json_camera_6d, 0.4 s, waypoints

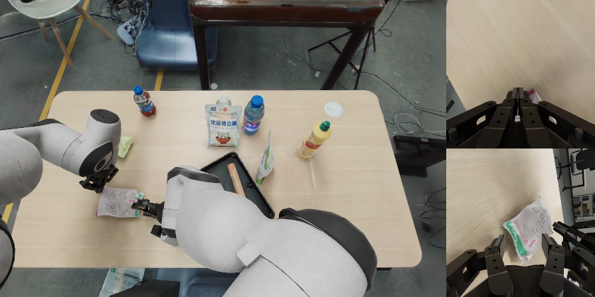R -271 205 831, -84 5 53, -46 -57 -68, 50. L -426 136 852, -37 68 64, 57 -38 73, 1. Camera 895, -1 -39 -92
{"right": {"position": [-0.271, 0.205, 0.831], "rotation": [-0.270, 0.820, -0.504, -0.462, -0.570, -0.680], "gripper": 0.050}, "left": {"position": [-0.426, 0.136, 0.852], "rotation": [-0.735, -0.632, 0.243, 0.568, -0.379, 0.730], "gripper": 0.001}}

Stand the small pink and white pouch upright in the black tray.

{"right": {"position": [-0.270, 0.205, 0.829], "rotation": [-0.267, 0.821, -0.504, -0.458, -0.569, -0.683], "gripper": 0.050}, "left": {"position": [-0.438, 0.137, 0.867], "rotation": [-0.734, -0.626, 0.263, 0.580, -0.377, 0.722], "gripper": 0.000}}
